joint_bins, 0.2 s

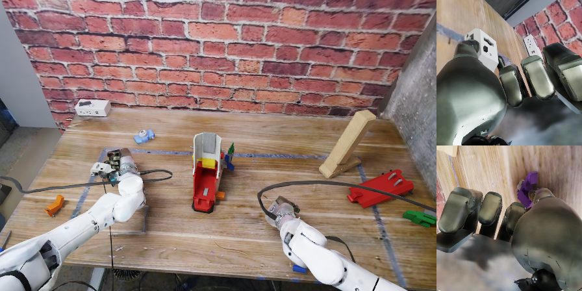R joints -39 -60 -54 -120 -80 -11 46, 500 -219 10, 23 -44 -87, -88 -47 0, 14, tips 3 -149 242, 3 -171 244, 12 -136 156, 36 -137 150, 50 -146 133. L joints 19 39 63 -67 113 7 -49, 665 451 40, 11 97 -21, 99 -11 0, 34, tips -42 149 229, -41 195 227, -16 150 130, 6 152 125, 21 163 111. Camera 35 -25 880, 68 4 -74, 7 -100 0

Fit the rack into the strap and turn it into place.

128 128 128 128 128 128 128 0 128 128 128 128 128 128 128 128 128 128 128 128 128 128 128 128 129 128 126 128 127 127 0 128 128 128 128 128 128 128 128 128 128 128 128 128 128 128
